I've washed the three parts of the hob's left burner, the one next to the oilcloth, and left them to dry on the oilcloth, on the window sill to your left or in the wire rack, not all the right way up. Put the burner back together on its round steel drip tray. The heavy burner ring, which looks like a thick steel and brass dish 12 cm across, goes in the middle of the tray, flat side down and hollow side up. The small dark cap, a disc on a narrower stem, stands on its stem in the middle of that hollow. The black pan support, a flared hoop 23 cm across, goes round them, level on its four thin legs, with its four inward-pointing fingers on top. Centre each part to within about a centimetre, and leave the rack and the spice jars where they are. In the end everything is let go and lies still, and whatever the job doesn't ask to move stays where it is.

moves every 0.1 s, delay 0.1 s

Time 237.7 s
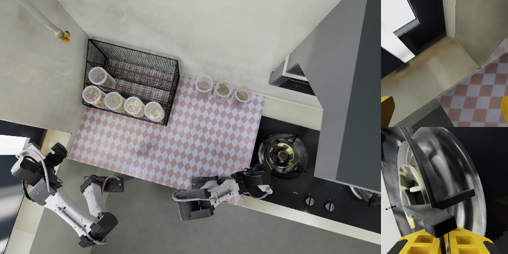C583 R591769237573562530445578471003 L338730252450571549575507565094

R499493510508497500498
R499495509506497500498
R499497507505498501498
R498500505504498501498
R498502504502498502498
R498502503
R498502503
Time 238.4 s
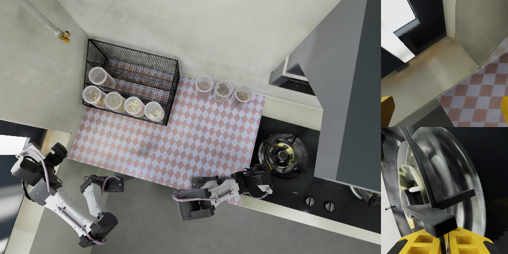C583 R591769237573562530445578471003 L338730252450571549575507565094

R498502503
R497502503
R497501503
R497502503
R497501503
R497502503
R497501503
R497501503
R497501503
R497501503
R497502503
R497501503
R497501503
R498501503
R492510501500499504540
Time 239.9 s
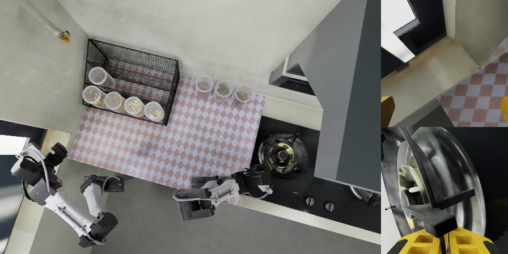C583 R591769237573562530445578471003 L338730252450571549575507565094

R487520499499499508540
R481528497498500511540
R476536495497500514519
R479530496498500512511
